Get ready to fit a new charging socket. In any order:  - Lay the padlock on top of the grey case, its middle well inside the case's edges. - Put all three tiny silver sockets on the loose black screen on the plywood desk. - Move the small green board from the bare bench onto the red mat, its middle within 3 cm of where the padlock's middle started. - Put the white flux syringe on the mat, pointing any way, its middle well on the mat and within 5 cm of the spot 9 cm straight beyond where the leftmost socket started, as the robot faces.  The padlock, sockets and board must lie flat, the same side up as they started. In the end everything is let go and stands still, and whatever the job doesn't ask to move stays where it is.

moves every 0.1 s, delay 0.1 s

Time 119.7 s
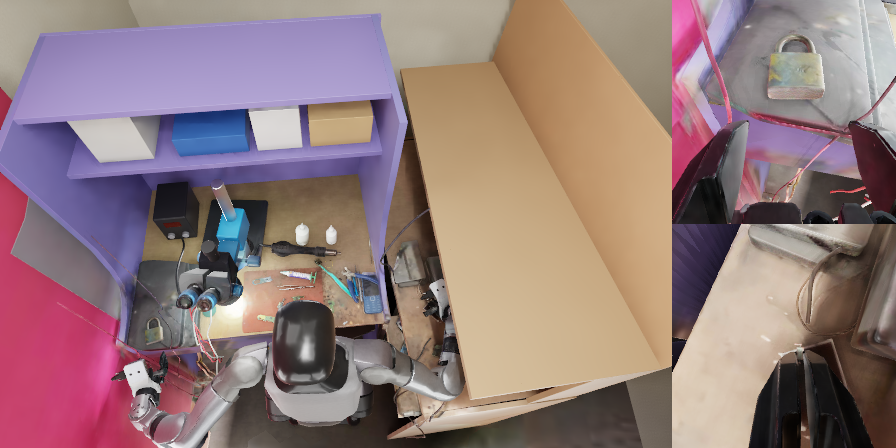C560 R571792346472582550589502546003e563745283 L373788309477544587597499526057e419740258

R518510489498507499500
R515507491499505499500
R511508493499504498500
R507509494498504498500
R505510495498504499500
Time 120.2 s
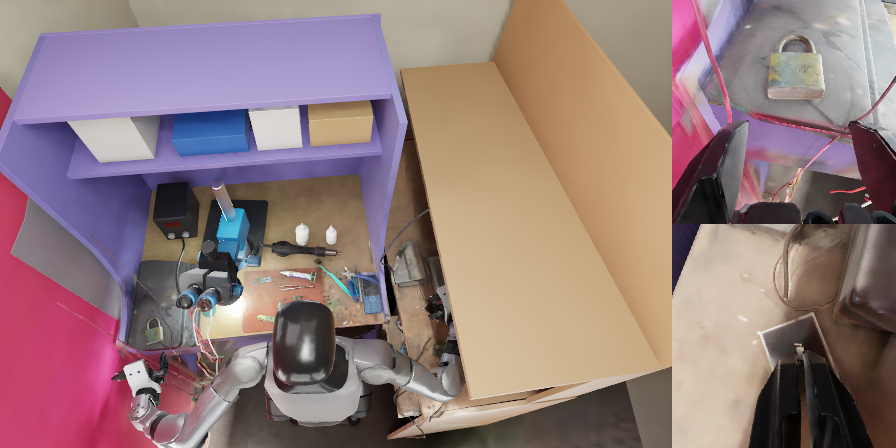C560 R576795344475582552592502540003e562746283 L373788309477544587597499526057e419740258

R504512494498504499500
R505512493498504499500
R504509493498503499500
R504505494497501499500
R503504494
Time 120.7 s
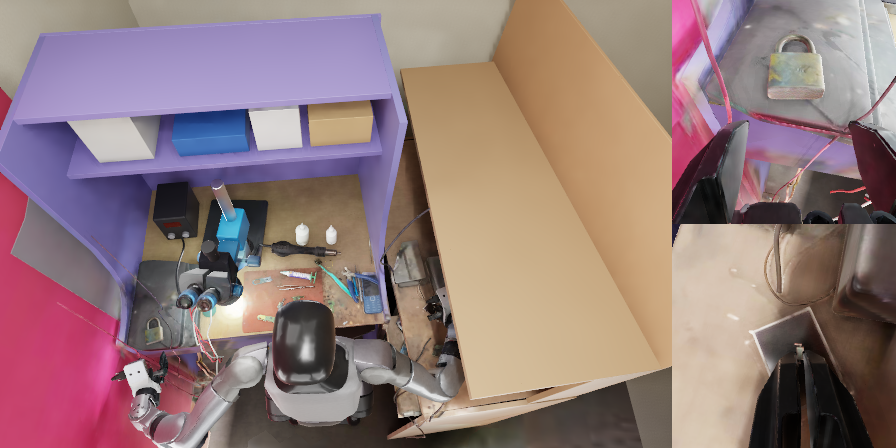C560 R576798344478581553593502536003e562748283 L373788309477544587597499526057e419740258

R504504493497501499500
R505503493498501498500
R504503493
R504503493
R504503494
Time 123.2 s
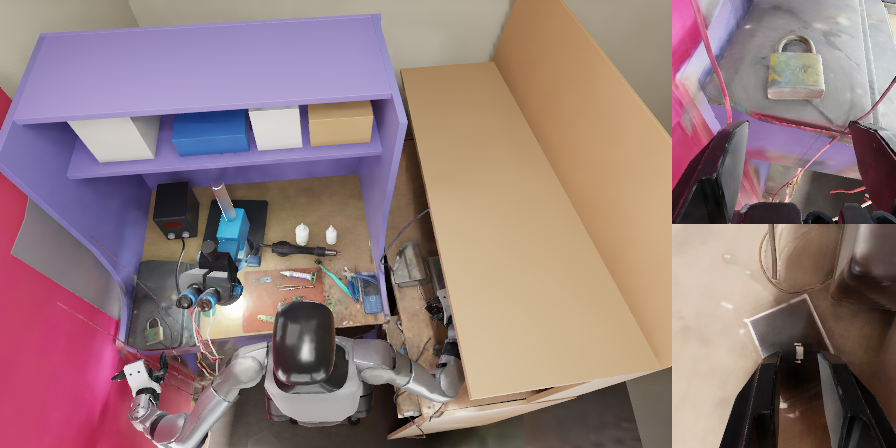C560 R578799343479583552594501535020e562748283 L373788309477544587597499526057e419740258

hold
R496490501501497500500
R492478503503494501500
R479477508505491502500
R467482512506491503500
R464488512505491503500
R463491512505491503500
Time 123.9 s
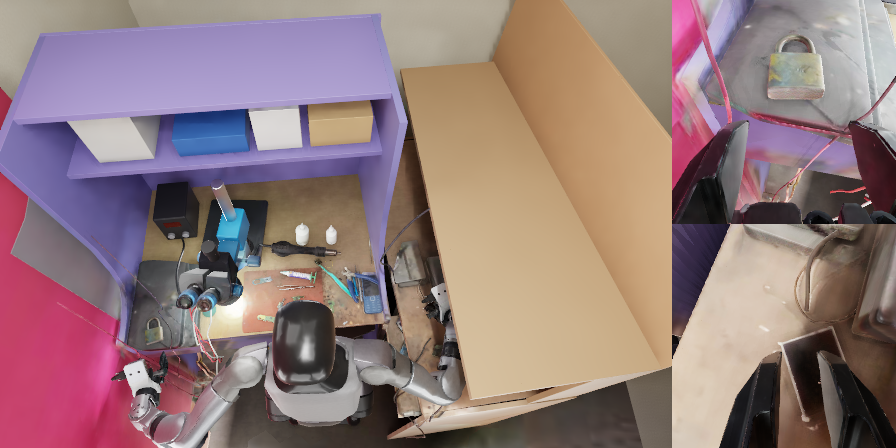C560 R570793345472581552589501545020e562746281 L373788309477544587597499526057e419740258

R461493513505491503500
R457495513505490504500
R471496509503494503500
R471497508503494503500
R466497509504492503500
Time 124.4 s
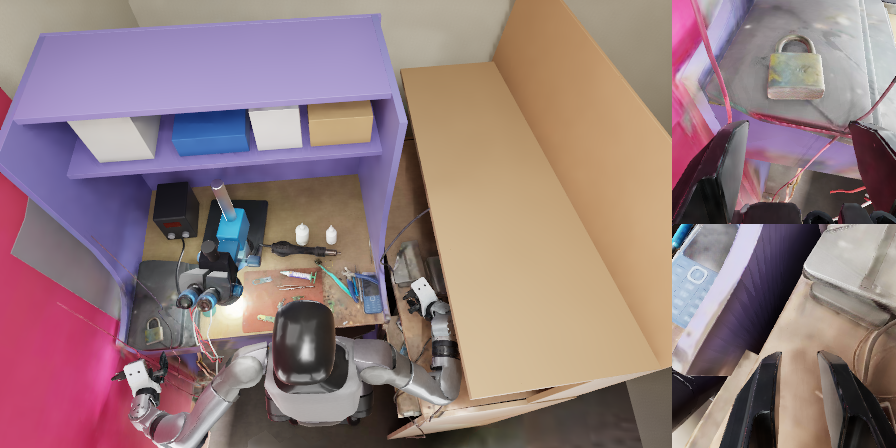C560 R555790349463576553583501556020e561748282 L373788309477544587597499526057e419740258

R458495511505490504500
R471497507503493503500
R470498505504494505500
R464499505506493506500
R455498507508491507500
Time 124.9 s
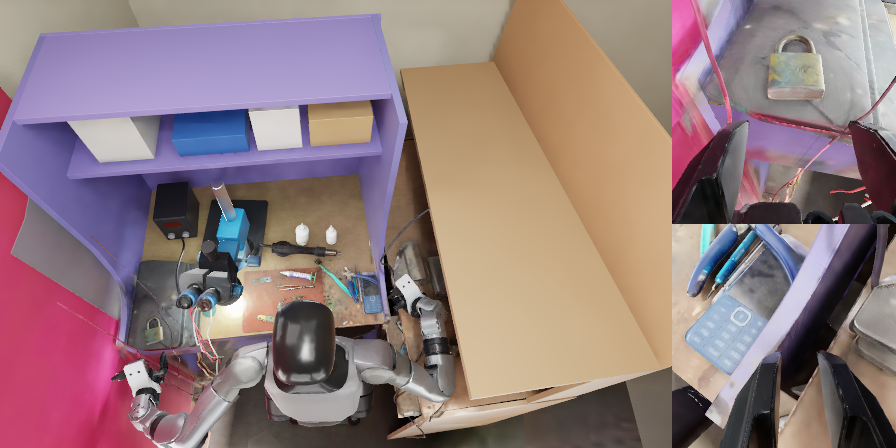C560 R542789352454571553577502564020e560751283 L373788309477544587597499526057e419740258

R469498505506493505500
R469499504506493505500
R464499505507492506500
R455499506509490508500
R469499503506493505500
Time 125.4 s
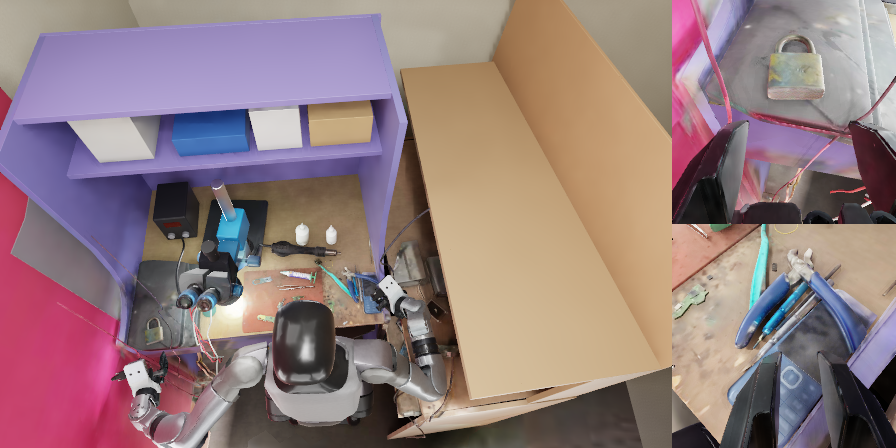C560 R527789354442561553569503572020e556756284 L373788309477544587597499526057e419740258

R469500501504494504500
R464501501504494504500
R454500501505493505500
R468500500503495503500
R468501497500497499500
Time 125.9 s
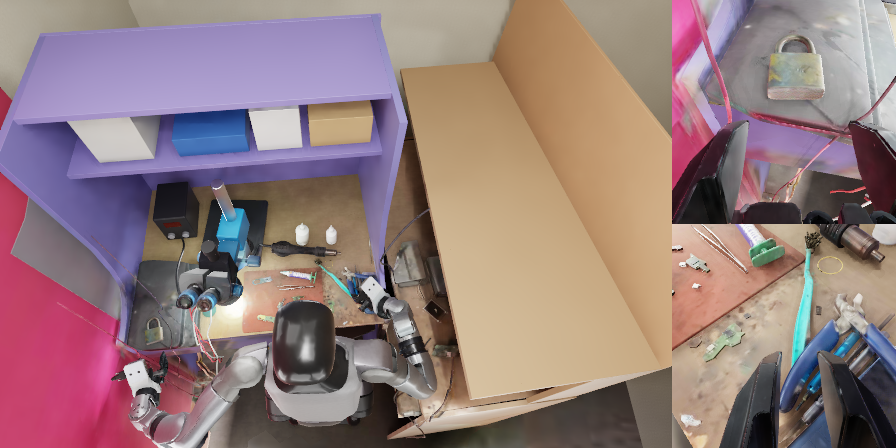C560 R513789355434554552563502578020e552761287 L373788309477544587597499526057e419740258

R463503495496499496500
R454503494495499494500
R468502494496499496500
R469504492495499495500
R464505492494499494500
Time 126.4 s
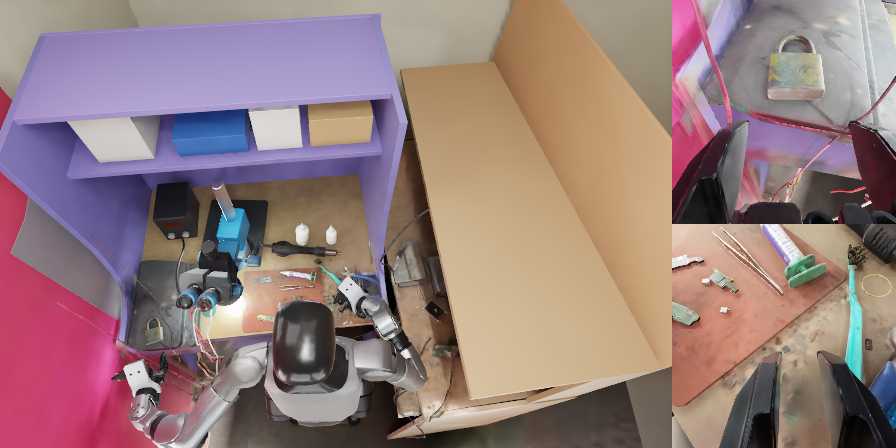C560 R499791354437560549563502578020e547765292 L373788309477544587597499526057e419740258

R457504492494499493500
R472505491495499494500
R476505491496499495500
R476504493497499496500
R473502494497498497500
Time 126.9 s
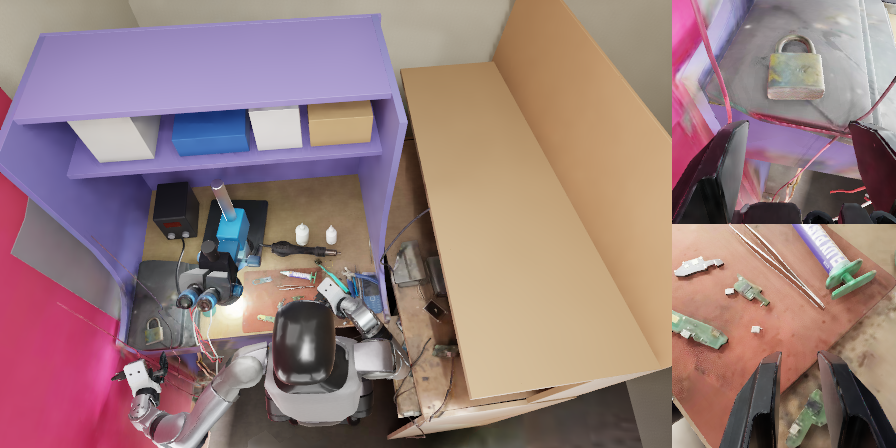C560 R487793351443569545564502577020e538769300 L373788309477544587597499526057e419740258

R479503494497498496500
R485502495498498497500
R487503496499499498500
R488505497499499499500
R487504497499498499500
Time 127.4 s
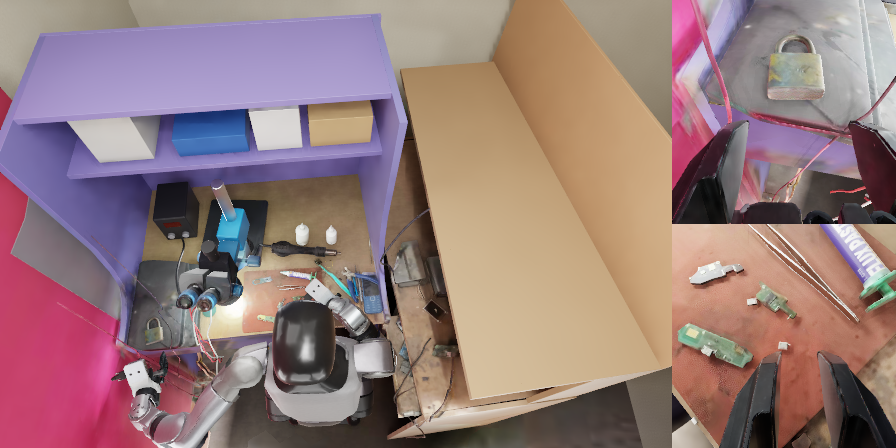C560 R482795350447574542564501577020e531771303 L373788309477544587597499526057e419740258

R488504498
R489501498
R490502498
R490502498
R491501498
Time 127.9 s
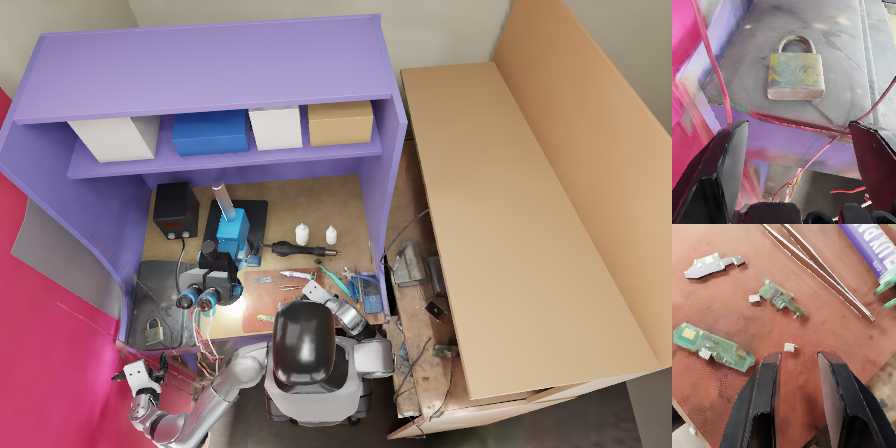C560 R481798350449575541564501577020e529771303 L373788309477544587597499526057e419740258

R492499498
R492497498
R492497498
R493497498
R492496498
R492496498
R492496498
R492496498
R492496498
R492496498
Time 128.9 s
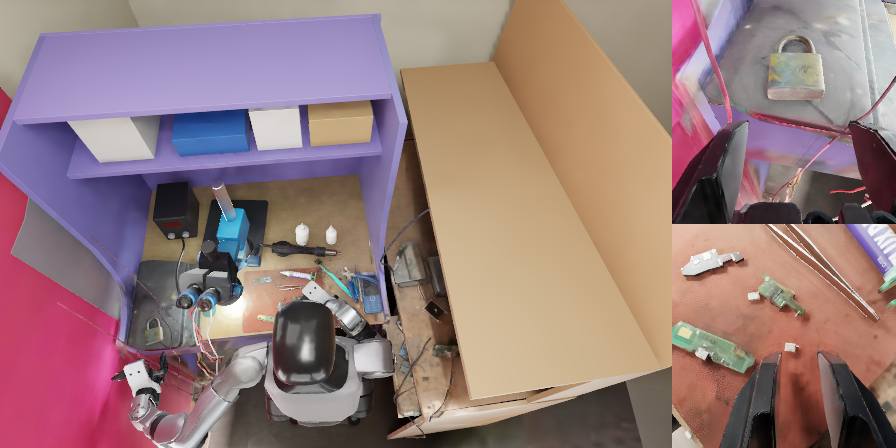C560 R480799350449575541564501577020e529771302 L373788309477544587597499526057e419740258

R493496498
R495497499
R497498500
R498498500
R498498500
R498498500
R498499500
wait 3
R499502501
R500504502
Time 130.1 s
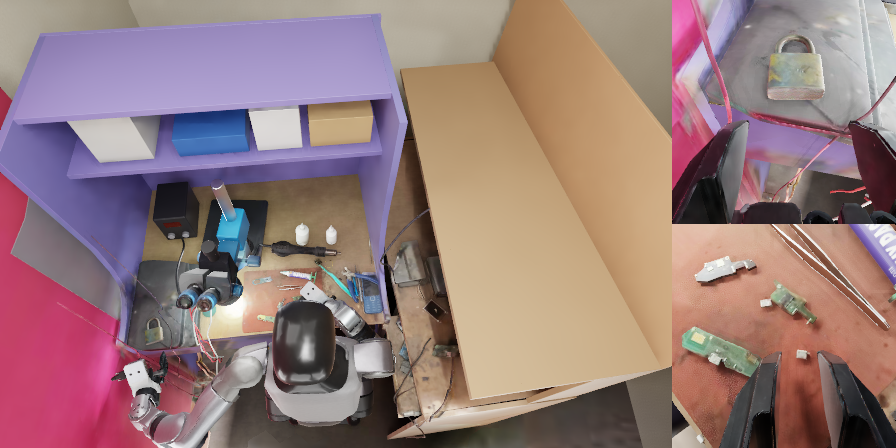C560 R479798349447574541563501578020e529771302 L373788309477544587597499526057e419740258

R500507501
R501508500
R501507499
R501506499
R501504499
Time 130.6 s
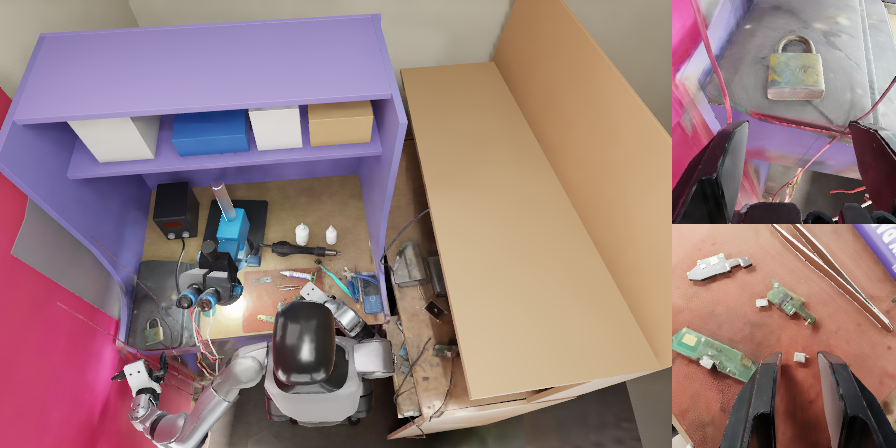C560 R478800350447574541562501578020e529771302 L373788309477544587597499526057e419740258

R501503499
R502503499498501499486
R502503498498501499486
R502503499499501499493
R503503499
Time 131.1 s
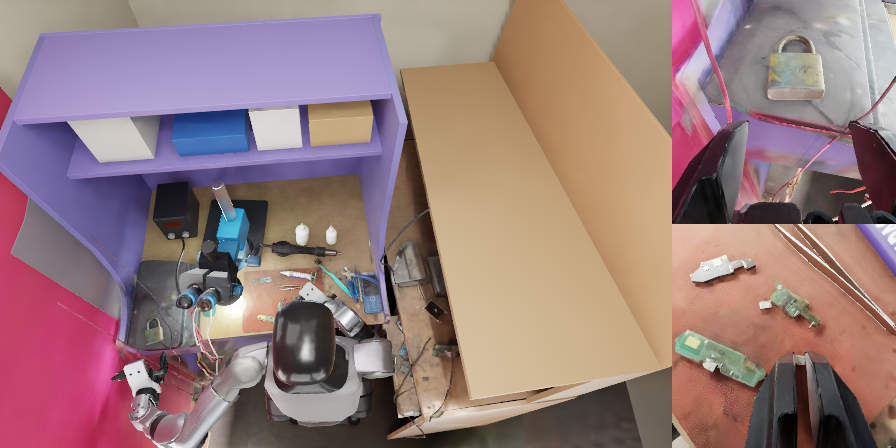C560 R478800350446574541562502578006e529771302 L373788309477544587597499526057e419740258

R503503499
R503503499
R503499499499500499506
R503495499
R502489499
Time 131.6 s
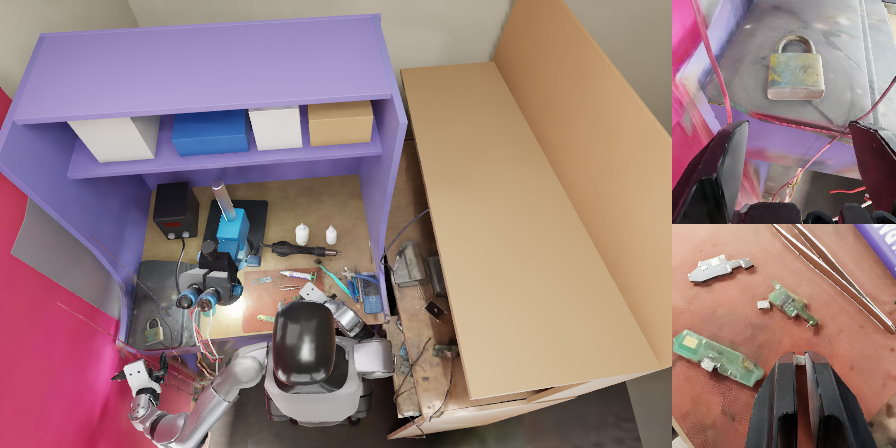C560 R478800350447574542563501578006e529771302 L373788309477544587597499526057e419740258

R501484499
R500489499
R501495498
hold
hold
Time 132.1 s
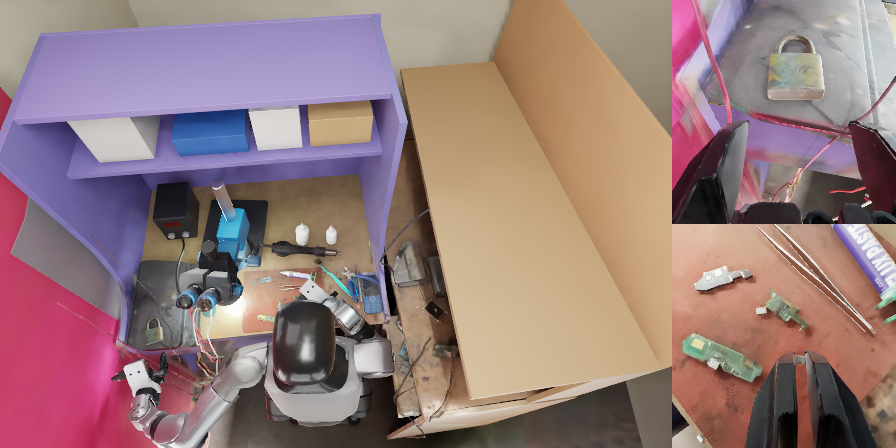C560 R479796350448575542563500578006e528771304 L373788309477544587597499526057e419740258

hold
R511498501500503502500
R523496503502506503500
R533493505503508504500
R536489506505509505500
